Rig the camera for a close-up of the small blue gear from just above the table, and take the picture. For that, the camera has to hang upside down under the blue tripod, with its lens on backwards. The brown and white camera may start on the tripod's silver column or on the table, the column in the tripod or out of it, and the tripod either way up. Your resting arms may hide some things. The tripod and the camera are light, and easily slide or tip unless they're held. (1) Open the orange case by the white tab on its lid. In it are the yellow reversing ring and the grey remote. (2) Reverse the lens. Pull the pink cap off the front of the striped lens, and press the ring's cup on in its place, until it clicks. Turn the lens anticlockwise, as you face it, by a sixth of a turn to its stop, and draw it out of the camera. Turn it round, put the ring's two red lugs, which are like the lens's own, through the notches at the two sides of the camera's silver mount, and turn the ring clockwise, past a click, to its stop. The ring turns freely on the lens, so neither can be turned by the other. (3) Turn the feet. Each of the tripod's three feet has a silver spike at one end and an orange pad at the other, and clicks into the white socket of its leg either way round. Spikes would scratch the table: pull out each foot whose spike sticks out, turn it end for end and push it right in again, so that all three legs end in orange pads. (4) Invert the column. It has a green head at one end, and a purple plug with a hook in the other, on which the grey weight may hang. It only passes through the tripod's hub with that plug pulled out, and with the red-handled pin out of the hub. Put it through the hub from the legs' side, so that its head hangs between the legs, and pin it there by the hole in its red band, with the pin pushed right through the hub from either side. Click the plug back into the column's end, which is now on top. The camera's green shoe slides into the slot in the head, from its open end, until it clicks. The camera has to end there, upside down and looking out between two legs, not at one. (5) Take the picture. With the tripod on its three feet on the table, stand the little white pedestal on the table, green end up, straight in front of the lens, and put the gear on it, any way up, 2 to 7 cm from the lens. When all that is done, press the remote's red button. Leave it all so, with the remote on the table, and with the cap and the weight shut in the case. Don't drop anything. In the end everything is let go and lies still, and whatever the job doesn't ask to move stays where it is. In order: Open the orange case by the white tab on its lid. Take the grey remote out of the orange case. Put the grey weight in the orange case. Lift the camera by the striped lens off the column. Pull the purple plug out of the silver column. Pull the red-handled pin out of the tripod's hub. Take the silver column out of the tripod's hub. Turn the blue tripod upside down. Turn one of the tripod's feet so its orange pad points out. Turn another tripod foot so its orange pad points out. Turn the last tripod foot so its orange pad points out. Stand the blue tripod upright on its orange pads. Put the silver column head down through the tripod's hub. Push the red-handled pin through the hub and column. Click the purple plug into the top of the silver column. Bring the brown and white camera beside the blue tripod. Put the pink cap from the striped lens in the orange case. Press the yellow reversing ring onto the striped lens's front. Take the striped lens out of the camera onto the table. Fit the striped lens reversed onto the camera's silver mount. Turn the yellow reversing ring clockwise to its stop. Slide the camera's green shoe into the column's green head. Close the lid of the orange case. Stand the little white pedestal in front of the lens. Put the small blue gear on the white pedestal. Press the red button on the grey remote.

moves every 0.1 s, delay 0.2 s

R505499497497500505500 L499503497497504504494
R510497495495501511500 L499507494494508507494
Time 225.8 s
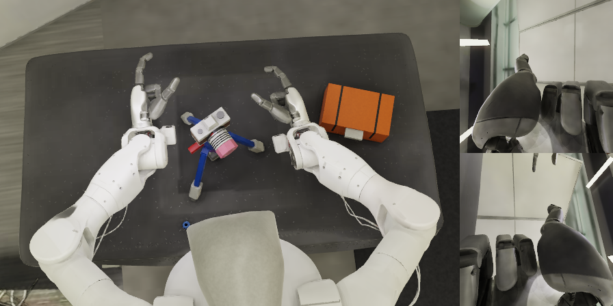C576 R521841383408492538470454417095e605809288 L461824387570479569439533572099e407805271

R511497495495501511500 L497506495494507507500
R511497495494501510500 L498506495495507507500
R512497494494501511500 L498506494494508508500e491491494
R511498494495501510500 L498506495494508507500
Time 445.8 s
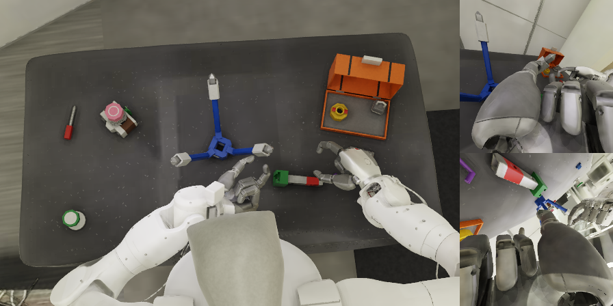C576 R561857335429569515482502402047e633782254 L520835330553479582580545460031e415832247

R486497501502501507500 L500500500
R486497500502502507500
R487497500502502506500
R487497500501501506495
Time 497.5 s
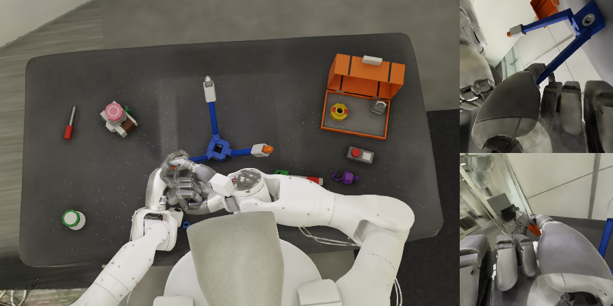C576 R463823325424468556564454561014e592820288 L475853335580508559440502580015e410830224

R500494500508499499490
R500489500516499499490
R500487500518499499490
R500488500518499498490
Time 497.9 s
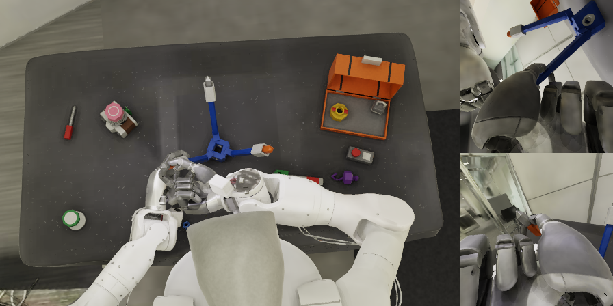C576 R463820325423462551563446556014e592819289 L475853335580508559440502580015e410830224

R500488500518499498490
R500487499518498498490
R501487500518498498490
R501488500518499498490
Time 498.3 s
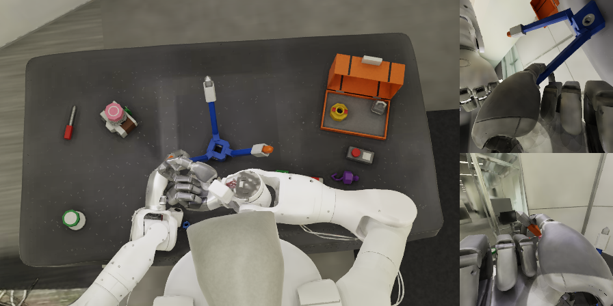C576 R463815324421452538561431540014e593815292 L475853335580508559440502580015e410830224

R500488500518499498490
R500488500518499499490
R500491500518498499490
R500494500518497498490
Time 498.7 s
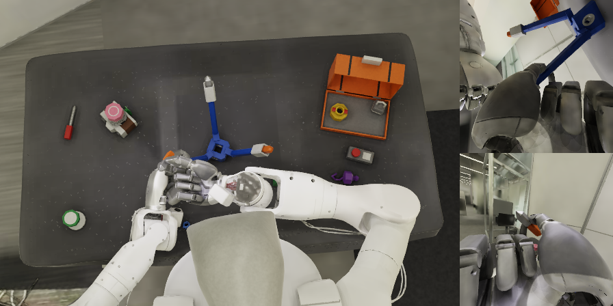C576 R463810325419446522558421520014e594811294 L475853335580508559440502580015e410830224

R501496500518497497490
R501498500518497497490
R500500501517497498490
R500501500517496498490
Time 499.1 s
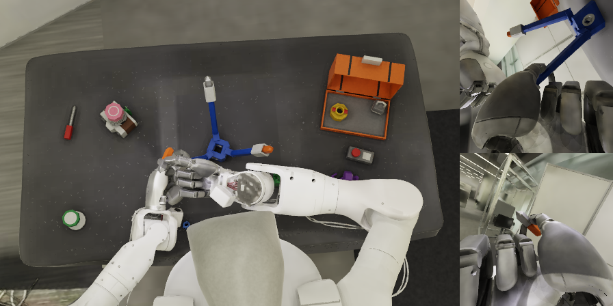C576 R464808324416445504555416500014e594807296 L475853335580508559440502580015e410830224

R500500500518496497490
R500500500518496497490
R500500500518496497490
R500501500518496497490
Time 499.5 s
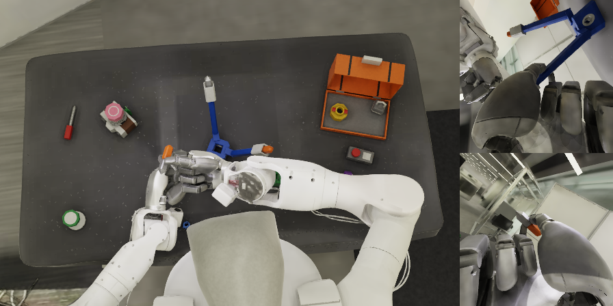C576 R464808325415450485552417481014e594803298 L475853335580508559440502580015e410830224

R500500500517496498490
R500500500517496497490
R500500500518496497490
R500500500517496496490
